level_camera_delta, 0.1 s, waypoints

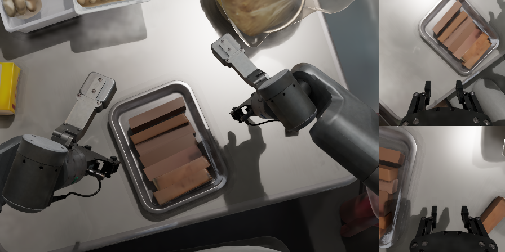R 114 1138 337, -16 95 27, 79 -4 61, 40. L -152 982 199, 16 95 28, 92 -4 -39, 41. Camera 1210, 0 97 25, 100 0 0

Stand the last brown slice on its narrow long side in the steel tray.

R550504500501536503501 L500500500501500499502
